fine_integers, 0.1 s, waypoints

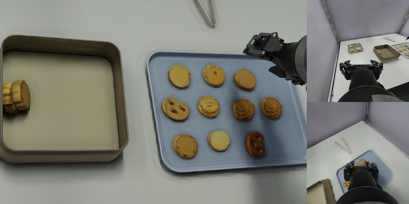R 479 -271 94, 45 -17 -88, -53 -84 -11, 54. L 299 362 173, 79 -17 -59, -23 -97 -3, 102. Camera 152 197 702, 35 -37 -86, -14 -93 34
47937,-27113,9404,28788,-8720,7703,5447,29900,36220,17256,27125,-3327,13891,10180

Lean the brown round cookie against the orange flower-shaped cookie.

46685,-28244,4778,27300,-8713,8080,5868,29900,36220,17256,27125,-3327,13891,10180
